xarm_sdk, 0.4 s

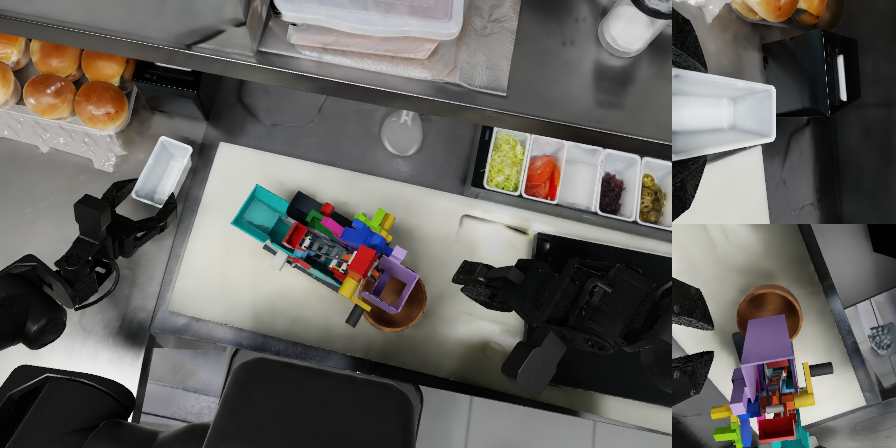R 305 -171 282, 10 51 -85, 38 77 51, 21. L 393 412 75, 85 -11 -51, -14 -99 -2, 73. Camera 153 -9 1110, 23 6 -97, 23 -97 0
right.set_servo_cartesian([305.4, -171.3, 282.2, 149.3, -6.5, 157.7])
right.set_gripper_position(189)
left.set_servo_cartesian([393.2, 412.2, 75.3, -177.6, -59.5, -10.2])
left.set_gripper_position(652)

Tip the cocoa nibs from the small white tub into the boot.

right.set_servo_cartesian([305.6, -171.4, 282.1, 149.3, -6.5, 157.7])
right.set_gripper_position(199)
left.set_servo_cartesian([393.5, 412.4, 68.3, -177.4, -59.6, -10.3])
left.set_gripper_position(525)
